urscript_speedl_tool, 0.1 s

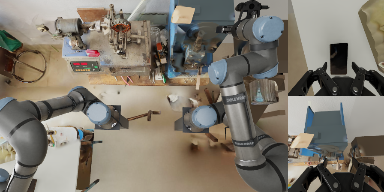R 355 787 470, 1 86 50, 100 2 -6, 88. L -777 1146 -277, -1 100 0, 16 0 99, 87. Camera 1434, -4 98 21, 100 4 0

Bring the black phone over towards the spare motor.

speedl(in_tool([0.000, 0.000, 0.000, 0.00, 0.00, 0.00]), a=5) # right
rq_move(0) # right
speedl(in_tool([-0.001, -0.001, 0.042, 0.00, 0.00, 0.00]), a=5) # left
rq_move(1) # left
